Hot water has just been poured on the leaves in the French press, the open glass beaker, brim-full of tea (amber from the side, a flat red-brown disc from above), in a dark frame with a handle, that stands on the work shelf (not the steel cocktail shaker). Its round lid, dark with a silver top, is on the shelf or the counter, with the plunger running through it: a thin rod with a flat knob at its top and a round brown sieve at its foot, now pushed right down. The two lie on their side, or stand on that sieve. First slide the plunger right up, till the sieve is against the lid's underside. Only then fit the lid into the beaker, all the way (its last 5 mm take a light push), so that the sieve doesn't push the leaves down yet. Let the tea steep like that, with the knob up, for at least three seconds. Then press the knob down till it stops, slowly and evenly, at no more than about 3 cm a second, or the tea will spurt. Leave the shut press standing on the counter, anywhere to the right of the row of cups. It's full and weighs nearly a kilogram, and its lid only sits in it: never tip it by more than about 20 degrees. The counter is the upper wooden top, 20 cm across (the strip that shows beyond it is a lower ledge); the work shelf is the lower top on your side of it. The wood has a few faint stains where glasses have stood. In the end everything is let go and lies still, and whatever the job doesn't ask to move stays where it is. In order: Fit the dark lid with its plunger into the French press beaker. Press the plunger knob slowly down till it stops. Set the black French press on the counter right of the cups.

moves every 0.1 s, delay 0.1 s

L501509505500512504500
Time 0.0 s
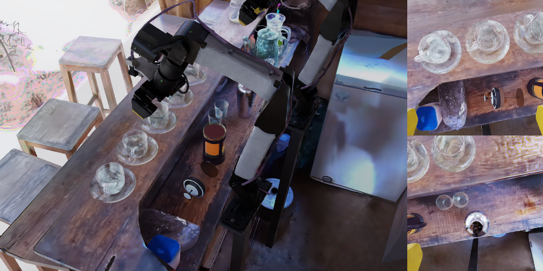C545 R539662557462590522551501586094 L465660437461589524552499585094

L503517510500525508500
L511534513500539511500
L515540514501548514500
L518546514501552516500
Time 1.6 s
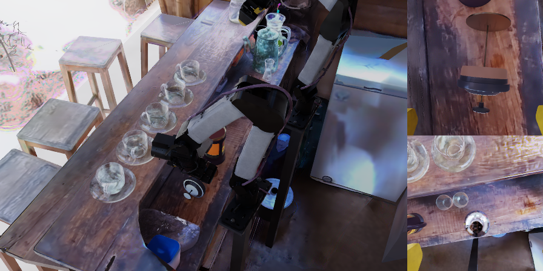C545 R539662557462590522551501586094 L490736442507590543588515455094

L501532507504507499500
L505521506503503498500
L504509505504502498500
L501499506504501500500
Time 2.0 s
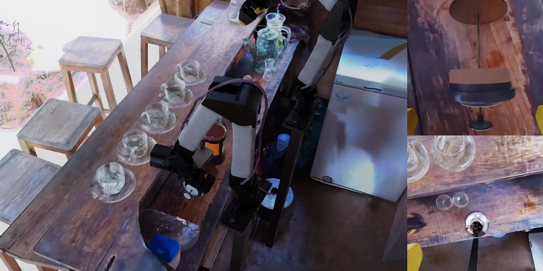C545 R539662557462590522551501586094 L490746442511590542584514448094

L502497505504501499500
L505498505504501498500
L506498504503501497500
L506498504503501497500
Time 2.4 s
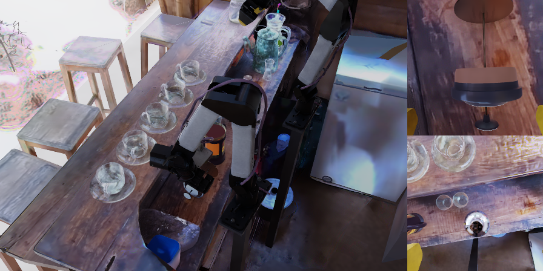C545 R539662557462590522551501586094 L489746443509590543583517447094

L506499502502501497500
L505499501
L504500500
L503500500
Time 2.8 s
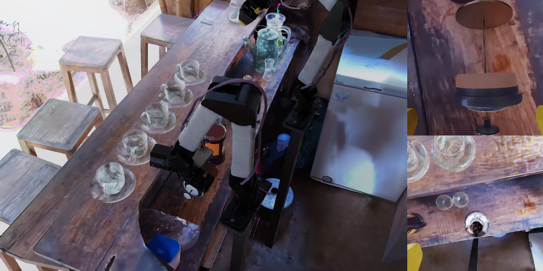C545 R539662557462590522551501586094 L490746444511588546583517447094

hold
hold
hold
hold
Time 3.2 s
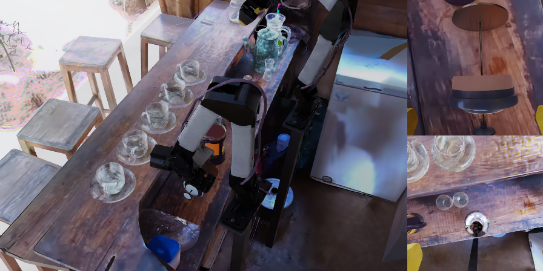C545 R539662557462590522551501586094 L491746444512588545583516447094

hold
L493510500501500504500
L487521499502499506500
L489528498502499506500
L492528498501499505500
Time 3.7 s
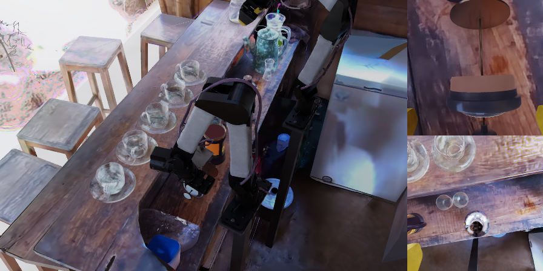C545 R539662557462590522551501586094 L491750444513588545583516447094

L491522499501499505500
L489518500501499505500
L490515500501499504500
L490514500501499504500
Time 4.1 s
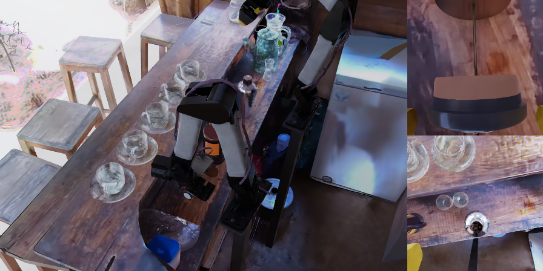C545 R539662557462590522551501586094 L491757444513588545583515447094

L493514499501499503500
L495514499500499501500
L495509499
L494504499
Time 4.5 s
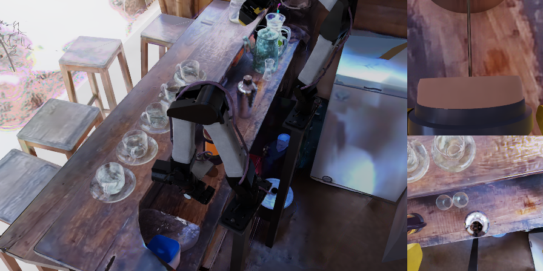C545 R539662557462590522551501586094 L491762443514588545584514447094

L492501500501499504500
L492500500501499503500
L493500500501499503500
L494500499
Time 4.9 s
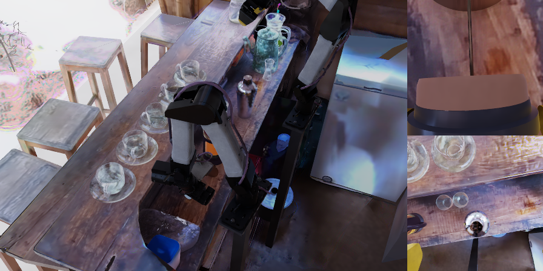C545 R539662557462590522551501586094 L491763443514588545583514447094

L495500499
L497500499
hold
hold
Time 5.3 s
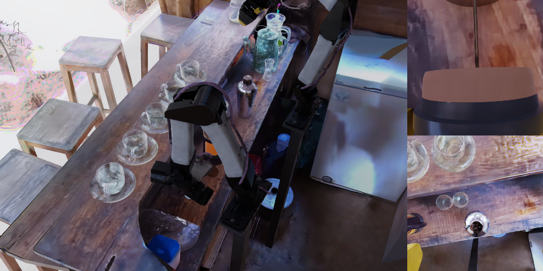C545 R539662557462590522551501586094 L489763443511588546584516448094

hold
hold
L502500501500500499479
L503500501500501499479
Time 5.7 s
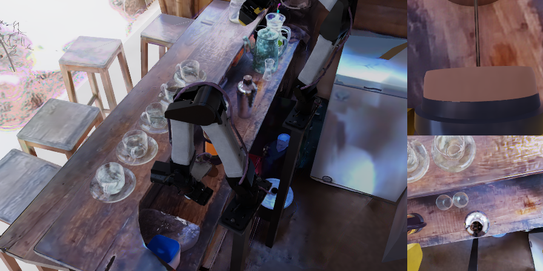C545 R539662557462590522551501586094 L489762443511588546583517447090

L510488497494502498489
L517475492489503496489
L512457491479506507489
L506446490471509516490
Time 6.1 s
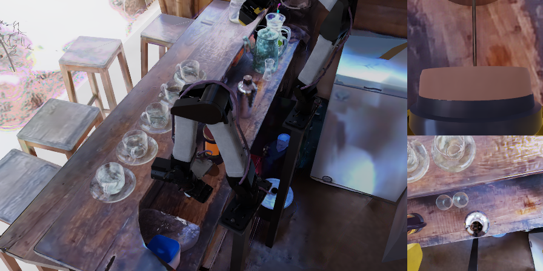C545 R539662557462590522551501586094 L490758443511590542581516444085

L504451494467511525490
L502462494465511529490
L501476495465511532490
L495481496467510535490
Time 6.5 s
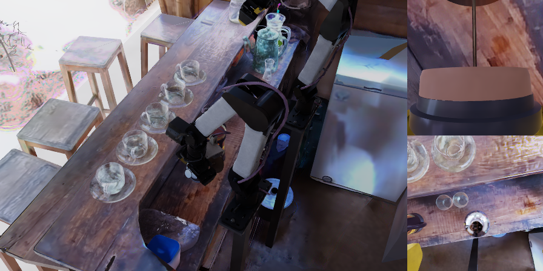C545 R539662557462590522551501586094 L492743447491598518562520424085

L491484499470511538490
L488484504473512540490
L489489506476513539490
L490492506478513537490
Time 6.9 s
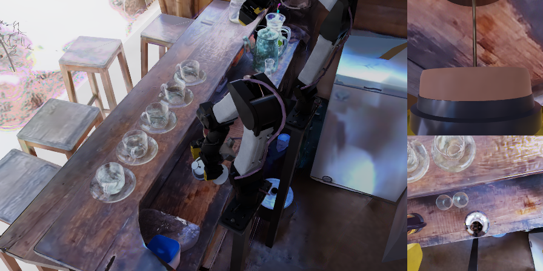C545 R539662557462590522551501586094 L496742449464593494537508407085

L493502509488508529490
L495510515497503522490
L498517517504499515490
L501523517507497511490
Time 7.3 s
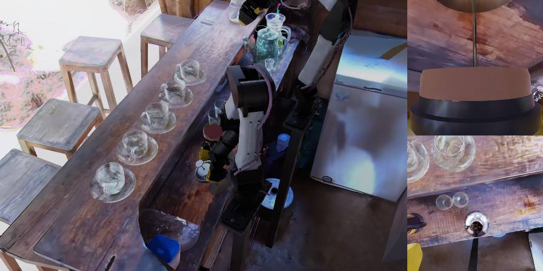C545 R539662557462590522551501586094 L499747450446582484522496403085

L503525515507497509490
L505526513507498508490
L504522512506498507490
L502517511506498507490
